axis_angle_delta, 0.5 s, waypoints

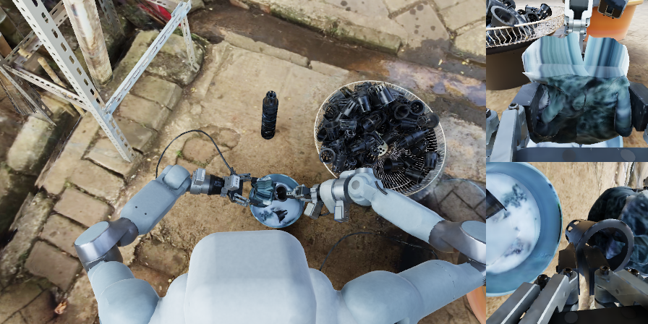R 395 -127 203, 17 75 -64, 5 64 77, 7. L 399 -67 229, -12 -97 -20, -99 12 1, 64. Camera -4 2 1545, 36 0 -93, -4 -100 -2

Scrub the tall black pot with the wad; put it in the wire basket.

right position: -0.4 -0.4 1.3; rotation: 0.73 0.21 0.65 0.2; gripper: 0.0
left position: 0.1 0.8 -2.3; rotation: -0.78 -0.22 -0.59 0.9; gripper: 5.4
